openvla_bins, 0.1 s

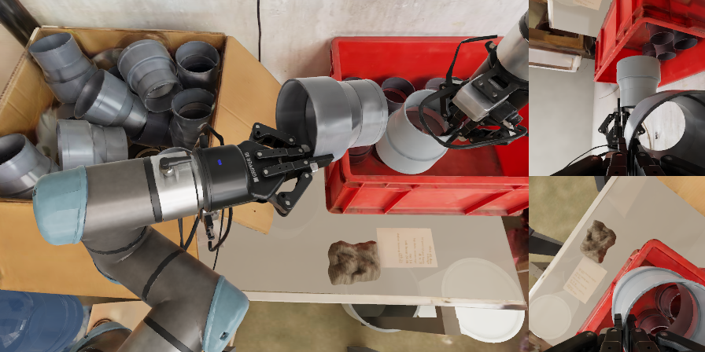R 317 -68 536, 1 40 91, -55 -76 34, 7. L 76 -24 427, 92 -19 34, -32 -86 40, 6. Camera 890, -2 -40 -91

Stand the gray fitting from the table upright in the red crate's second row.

146 116 133 128 125 120 1 128 128 128 128 128 128 1
